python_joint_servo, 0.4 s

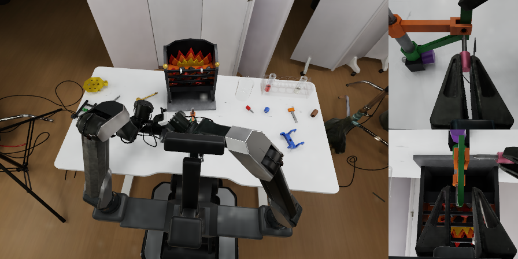R joints 62 123 -92 33 -32 -132, 290 20 134, 67 7 -73, -10 99 0, 22. L joints -21 118 -31 -49 -55 35, 291 77 92, 13 -92 -37, -99 -12 -5, 10. Camera -163 -15 902, 50 3 -87, 8 -100 1
right.servo_j([1.081, 2.148, -1.603, 0.573, -0.561, -2.298])
right.gripper.move(0.022)
left.servo_j([-0.364, 2.062, -0.539, -0.847, -0.958, 0.611])
left.gripper.move(0.010)

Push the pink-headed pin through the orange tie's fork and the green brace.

right.servo_j([1.065, 2.159, -1.588, 0.545, -0.549, -2.310])
right.gripper.move(0.018)
left.gripper.move(0.000)
